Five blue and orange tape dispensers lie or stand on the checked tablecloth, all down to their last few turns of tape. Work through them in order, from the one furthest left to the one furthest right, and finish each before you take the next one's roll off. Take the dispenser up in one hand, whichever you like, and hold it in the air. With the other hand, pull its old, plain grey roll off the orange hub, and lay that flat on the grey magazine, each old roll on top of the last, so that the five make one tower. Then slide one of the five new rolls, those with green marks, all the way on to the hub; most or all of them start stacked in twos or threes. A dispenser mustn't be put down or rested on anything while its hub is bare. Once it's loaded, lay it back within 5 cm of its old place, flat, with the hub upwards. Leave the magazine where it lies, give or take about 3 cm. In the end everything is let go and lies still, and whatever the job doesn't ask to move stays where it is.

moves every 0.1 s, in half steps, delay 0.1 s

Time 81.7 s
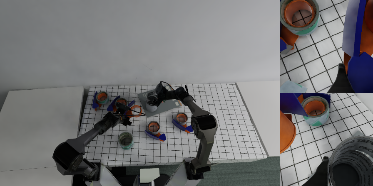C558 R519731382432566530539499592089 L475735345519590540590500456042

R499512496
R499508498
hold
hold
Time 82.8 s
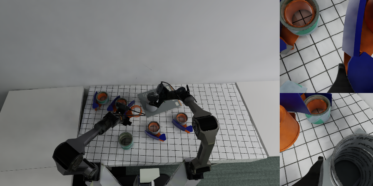C558 R521728380432567529540500592097 L475735345519590540590500456042

R506422441499502492500
R480450410496506489500
R461474384496508487500
R442498365497508486500
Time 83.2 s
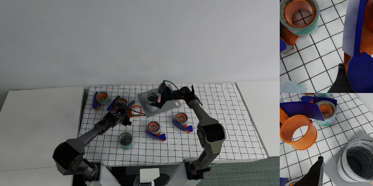C558 R521717370435570529541499591097 L475735345519590540590500456042

R434510360500510487500
R426524354502510493500
R419530352503508497500
R417536359506504504500
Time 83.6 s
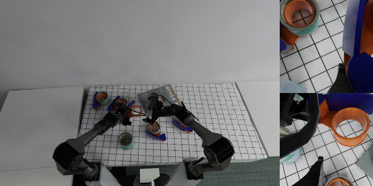C558 R508720343441575529543498590097 L475735345519590540590500456042

R417538363506502513500
R422540379508500518500
R424538392509500522500
R435530420511498522500
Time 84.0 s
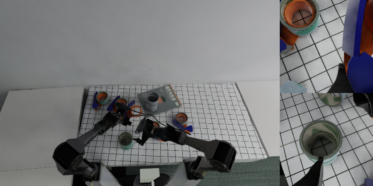C558 R494729318437572529541499591097 L475735345519590540590500456042

R447530442512498517500
R468516473506502513500
R482504491504502507500
R492496503
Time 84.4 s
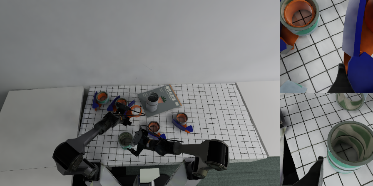C558 R487734308432566532540497592097 L475735345519590540590500456042

R497496503
R497496503
R497496503
R497496503
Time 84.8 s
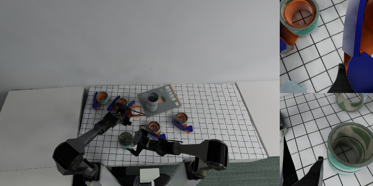C558 R487734308432566532541497591097 L475735345519590540590500456042

hold
hold
hold
R496516501
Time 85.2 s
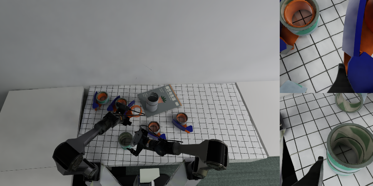C558 R487734309432565533541497591097 L475735345519590540590500456042

R494532502
R493548504
R494556506
R482550510
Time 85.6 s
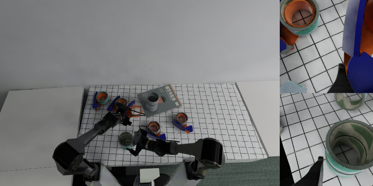C558 R486738309432565533541496591097 L475735345519590540590500456042

R473540513
R461526522
R448512528
R451502525
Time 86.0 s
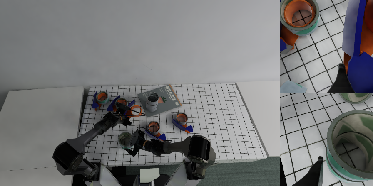C558 R481748311432566532540496592097 L475735345519590540590500456042

R463498521
R481498513
R492500507
R499500503497500499460
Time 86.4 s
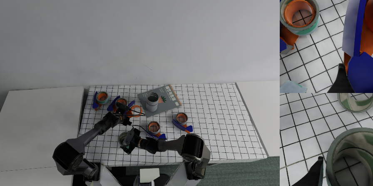C558 R475748314431565533541496591097 L475735345519590540590500456042

R499500503499500498460
R501500502499500498460
R501500502498500501460
R501500502498500501460
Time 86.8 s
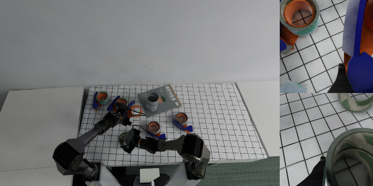C558 R475748314431565533540496591091 L475735345519590540590500456042

R501488502
R501478502
R500456500
R500434500
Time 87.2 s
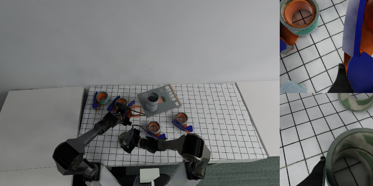C558 R475748314432566532540497592091 L475735345519590540590500456042

R532426508505498496490
R566428514508494491490
R604434527514486478490
R629438533519480468490
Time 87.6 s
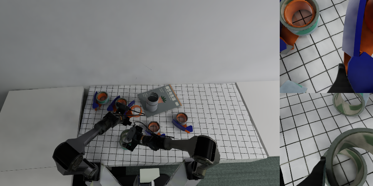C558 R482737316434568532539494592091 L475735345519590540590500456042

R621422548527468468490
R606402559532462470490
R562390578532458483490
R527382592532460494490
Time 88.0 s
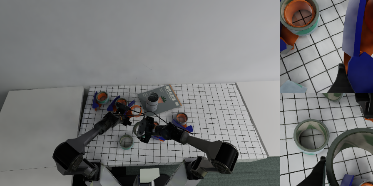C558 R500727323442575531524479595091 L475735345519590540590500456042

R480406604527464506490
R448436608521470512490
R424476589511474513490
R413498567505478515490
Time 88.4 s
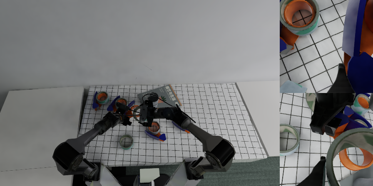C558 R500711341436570531505464593091 L475735345519590540590500456042

R439516539501488508490
R472524524497496503490
R491520511
R496510508496500501490
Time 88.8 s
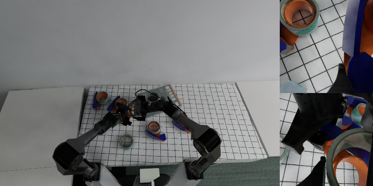C558 R490715350431568525498464593091 L475735345519590540590500456042

R496500506
R497494503
R496492501
R496490501
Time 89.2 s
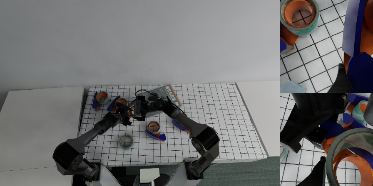C558 R490717351432569524498465594091 L475735345519590540590500456042

R498490501
R497490499
R497492499
R497494499
R500494500
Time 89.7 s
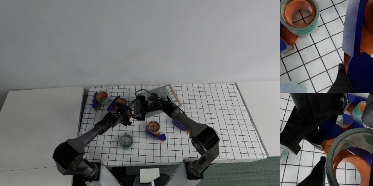C558 R489717351431569524499466594091 L475735345519590540590500456042

R500496500
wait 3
R501502502
R503508501499502498490
R503516503497502497490
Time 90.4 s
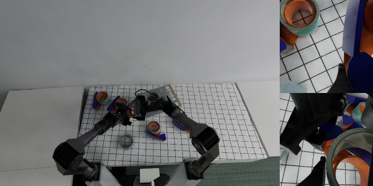C558 R489716351431568524498466594091 L475735345519590540590500456042

R504522505496502495490
R504526505496502495490
R504528505494502496490
R504528507494502496490
R504526507496502495490
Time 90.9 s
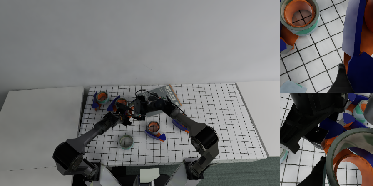C558 R489718352432569523498467594091 L475735345519590540590500456042

R504524507496502495490
R505520509
R506520511497504499490
R508522512496504499490
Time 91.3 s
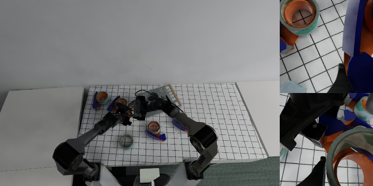C558 R490720353433570523499468595091 L475735345519590540590500456042

R506528511492504503490
R505534509491506505490
R504544507490506508490
R506552506488506508490
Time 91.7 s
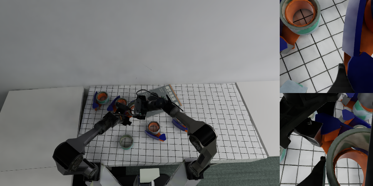C558 R490722354431569522502471596091 L475736345519590540590500456042

R507550508489506506490
R507544508492506503490
R506532504496504501490
R505524503
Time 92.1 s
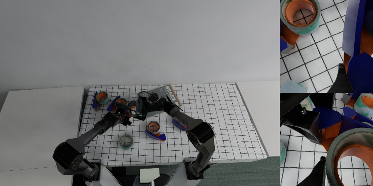C558 R491727355428566521505475597091 L475736345519590540590500456042

R504520501
R504518501
R504518501
R504518501
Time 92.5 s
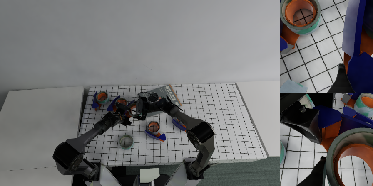C558 R491727355428566521505475597091 L475736345519590540590500456042

R504516501
R504510499
R501504497
hold
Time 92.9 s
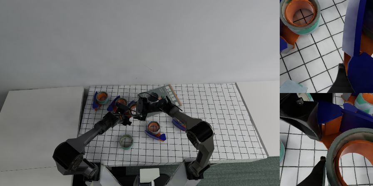C558 R491730356429567521506476597091 L475736345519590540590500456042

hold
hold
R499500498497500499514
R500498500498500501508
R507484496500500500506
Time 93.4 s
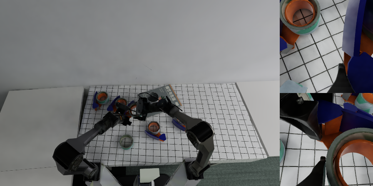C558 R491730356429567521506476597094 L475736345519590540590500456042

R513472494
R521446487
R529428480
R539422470497500497500 L504504499498500501490
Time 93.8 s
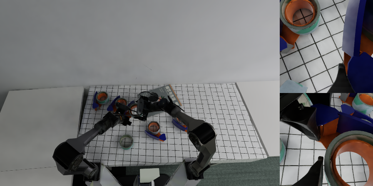C558 R493725355429567522508476597097 L475736345519590540590500456042

R547424465496500495500 L509512497494498502490
R566458451490502489500 L521536493487494506490
R582492437485506482500 L530558490480488509490
R601536418480510473500 L534576489476484510490
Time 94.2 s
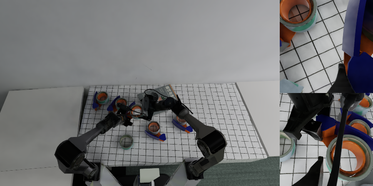C558 R501714350431569522508478597097 L477739343517592536590500457042

R612564406477514468500 L536584488477482512490
R620584403476516466500 L527580491482486510490
R621592403473518465500 L517574494490490508490
R613594410476518466500 L508556499495494504490
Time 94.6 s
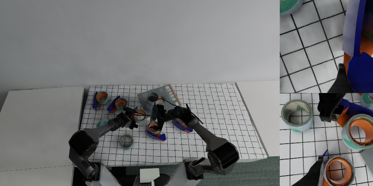C558 R517722337443580519513486598097 L482751341509596526593501463042

R606592414478516467500 L506544504
R587576431485514473500 L503528503500500500531
R569560448489512478500 L500520500500500500531
R542534473496508487500 L497512499500500500526
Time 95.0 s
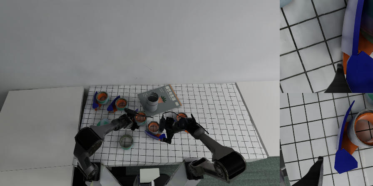C558 R536738321461592510520497598097 L484758341508597524594501465056

R522514491500504494500 L494512496499500503507
R509504501 L491514492
R505502503 L489514493
R504502501 L489514491
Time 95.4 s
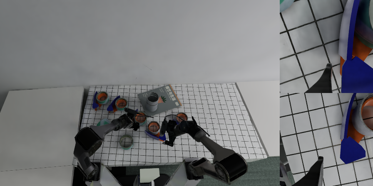C558 R539740318465593510522498597097 L484758342509596526594500465072

R506502500 L491512492
R504500501 L494510496
R504500501 L497506497
hold
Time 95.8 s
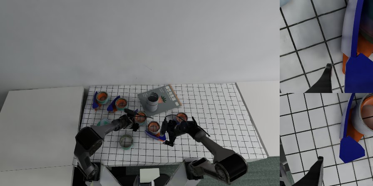C558 R540741319465593511523497597097 L483760341508597525594501465072

hold
hold
hold
R503504497497502499475 L499488498
R507506496497502497475 L499478496
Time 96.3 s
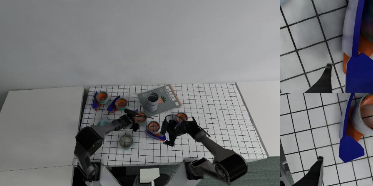C558 R540741319465593511523497597091 L483760341507597524594502465072

R511510494497504497487 L497452491
R515512493494504496500 L496426487
R515512493494504496500 L501406483501504497500
R513510496497504497500 L504398480501510496500
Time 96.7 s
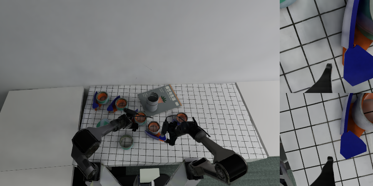C558 R542742318467594510525498597073 L482753339506597525594503465072

R509508495 L513400477503530491500
R504506494 L523404473504548488500
L535412472508568485526
L543416471511580482526
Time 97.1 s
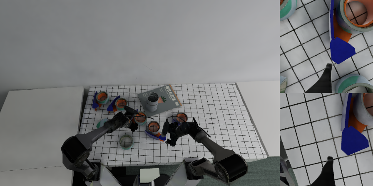C558 R543743317468594509526499597073 L483740336512596524588501452072

L549422471515590480513
L554424472516596480500
L558430470520600478500
L559432470524602477500
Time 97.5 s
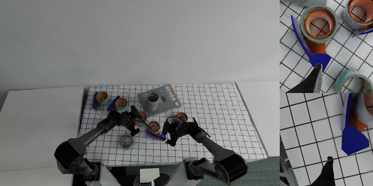C558 R543743317469594509526499597073 L492728331534593517549498413097

L558438470526602477500
L556440471528600478500
L551450475528592478500
L547460476529586480500
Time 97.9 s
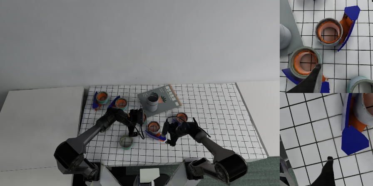C558 R543743317469594509526499597073 L500720327551586505494509401097

L538468481523570482500
L531472485520556485500
L518480492511534488500
L509486497504516492500
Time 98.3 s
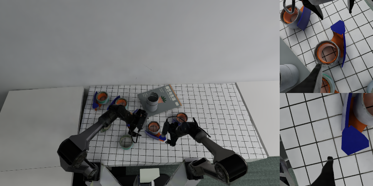C558 R543743317469594509526499597073 L506716324557582495458524412097

L506488498500506494500
L504488501
L504488501
L503490501
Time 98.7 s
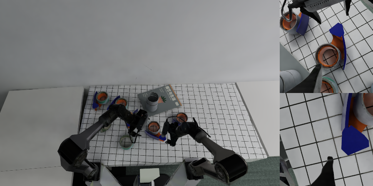C558 R543743317469594509526499597073 L507716324558581494455526415097

L503492501
L502494499
hold
hold
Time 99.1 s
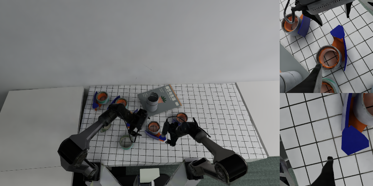C558 R543743317469594509526499597073 L507715324560580493455526415097

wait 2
R492516503
R485532505
R477556508499502498500
R472574509
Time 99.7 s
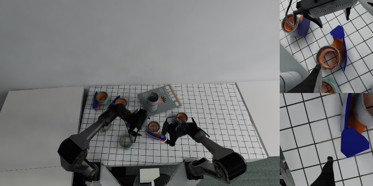C558 R542746318469595510526498596073 L507715324560580493455526415097

R473574509
R475566508
R483544506
R489530504
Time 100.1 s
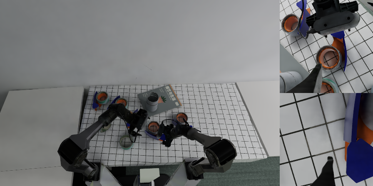C558 R538757319470595510527498596073 L507715324560580493455526415097

R494516500
R497512499
R499508496498500501460
R501508496498500501460
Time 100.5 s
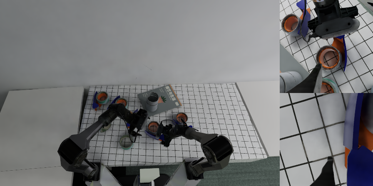C558 R537759320469595511528498596065 L507715324560580493455526415097

R501506496497500499460
R501506496497500499460
R501506496497500499460
R501506497497500499460
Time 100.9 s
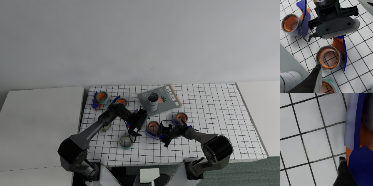C558 R537759320469594511528498596042 L507715324560580493455526415097

R501494497
R501482497
R503458497502494499490
R508436497506488500490 L501498502
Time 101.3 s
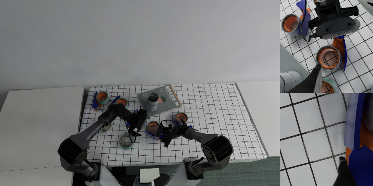C558 R537758319470595510528498596042 L507715324560580493455526415097

R506414504519466500490
R504404513529448499490
R496404525536426494490
R487406530539412491490
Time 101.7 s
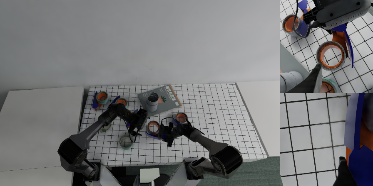C558 R538747319469594512508490599042 L508714324560580493455527415097

R478414537540406489490
R475420540539406489490 L502500499
R476434535533420491490
R478446528527432493490
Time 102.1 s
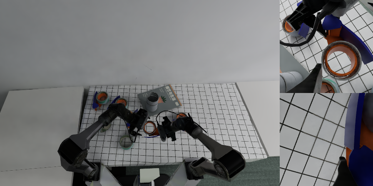C558 R536735325467593514459472587042 L508714324560580493455527415097

R487468517517458494490
R492480509509478497490
R497486505504492499490
R497488505
